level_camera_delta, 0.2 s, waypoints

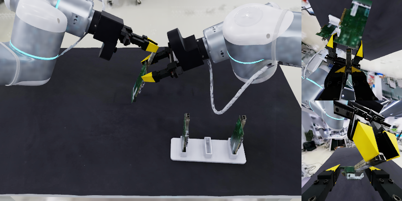R -27 488 564, -92 39 -3, -3 1 100, 63. L -6 420 592, 88 47 -1, -14 28 95, 12. Camera 696, -2 74 67, 100 3 0

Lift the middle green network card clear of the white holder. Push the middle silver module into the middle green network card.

R500500500500500500484 L501504504500500500488
